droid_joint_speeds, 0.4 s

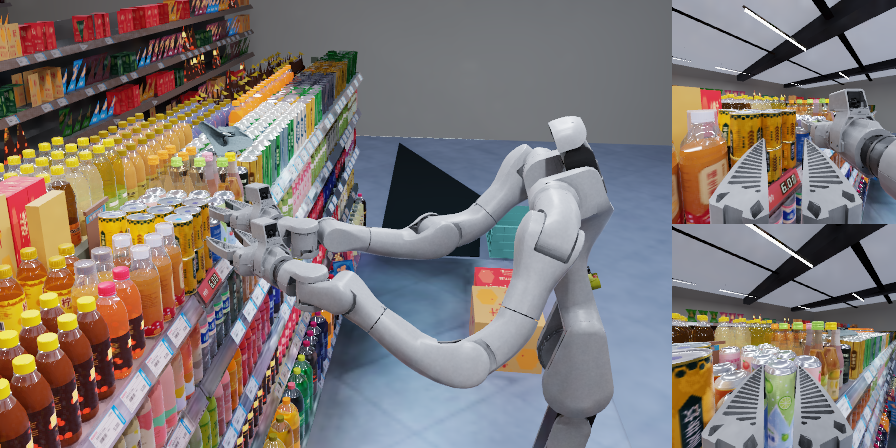R joints -25 22 -19 -56 -1 -15 -62, 694 -133 128, 83 -56 -1, -56 -83 0, 53. L joints 50 25 4 -105 -29 32 -29, 599 83 125, 76 -65 0, -65 -76 0, 65. Base. Camera 54 1575 733, 17 -92 -34, -98 -18 0

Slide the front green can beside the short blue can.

[0.02, 0.00, 0.00, 0.06, 0.00, 0.05, 0.00, 0.62, 0.00, 0.00, 0.00, 0.00, 0.00, 0.00, 0.00, 0.45, 0.000, 0.000, 0.000]
